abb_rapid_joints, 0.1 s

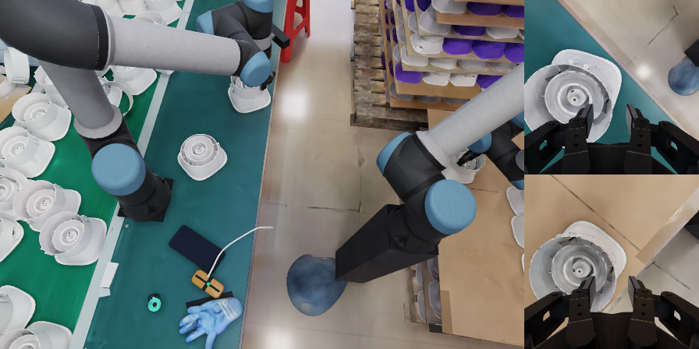R joints -237 -45 128 -173 -90 85, 357 -702 133, 0 0 -100, -62 79 0, 38. L joints -233 -83 117 -123 -90 -8, 393 103 425, -1 1 -100, -70 -71 0, 38. Camera -293 4 1205, 42 5 -91, 12 -99 0
T_ROB_R: MoveAbsJ [-237.1,-45.4,128.2,-173.0,-89.8,84.8], vmax, fine, tool0;
T_ROB_R: g_MoveTo 38.1;
T_ROB_L: MoveAbsJ [-232.9,-83.1,117.0,-123.4,-90.2,-8.0], vmax, fine, tool0;
T_ROB_L: g_MoveTo 38.3;

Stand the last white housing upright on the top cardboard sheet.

T_ROB_R: MoveAbsJ [-237.1,-47.8,128.8,-170.9,-89.8,84.8], vmax, fine, tool0;
T_ROB_R: g_MoveTo 38.4;
T_ROB_L: MoveAbsJ [-232.8,-84.5,115.7,-121.1,-90.2,-7.9], vmax, fine, tool0;
T_ROB_L: g_MoveTo 38.1;
